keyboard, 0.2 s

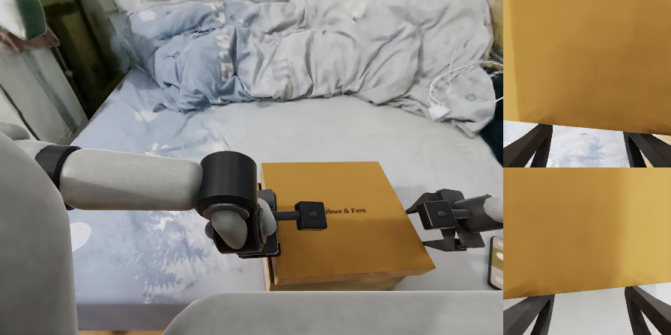R 333 450 265, -45 85 28, -7 -34 94, 59. L 25 427 244, 21 92 33, 4 33 -94, 59. Base. Camera 602, 0 72 70, 100 0 0

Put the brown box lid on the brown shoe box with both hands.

R> a4 f9 w1 L> f8 w1
